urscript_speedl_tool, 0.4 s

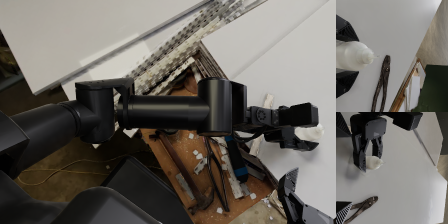R 335 631 -3, 44 57 69, 86 -4 -52, 103. L 397 748 118, 87 50 -6, -6 -1 -100, 54. Camera 943, 0 97 23, 100 0 0

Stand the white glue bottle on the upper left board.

speedl(in_tool([0.000, 0.000, 0.000, 0.00, 0.00, 0.00]), a=5) # right
rq_move(0) # right
speedl(in_tool([-0.001, -0.002, -0.001, 0.01, 0.00, 0.02]), a=5) # left
rq_move(193) # left
